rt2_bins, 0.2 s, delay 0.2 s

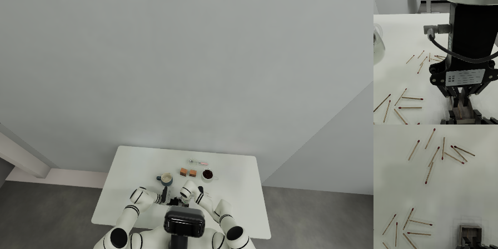R 253 -45 28, 0 0 -100, -100 1 0, 9. L 251 -17 16, -6 -78 -62, -100 8 0, 31. Camera -43 -13 1319, 62 -3 -79, -1 -100 3

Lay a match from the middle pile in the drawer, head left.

0 141 123 129 128 127 198 210 128 128 128 128 128 128 132
